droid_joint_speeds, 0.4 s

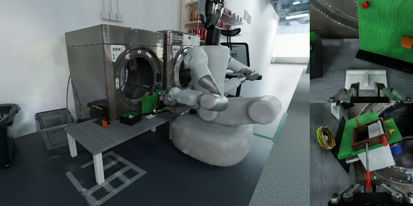R joints -112 40 16 124 -51 3 18, 296 -104 354, 79 57 -20, 33 -13 93, 14. L joints -73 68 150 -134 -28 38 -21, 326 250 276, 71 2 -70, 3 -100 0, 31. Camera -569 1156 758, 67 -68 -29, -71 -70 1

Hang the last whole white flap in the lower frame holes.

[0.00, 0.00, 0.00, 0.00, 0.00, 0.00, 0.00, 1.00, -0.12, -0.07, 0.07, 0.10, -0.09, -0.03, -0.08, 0.70]
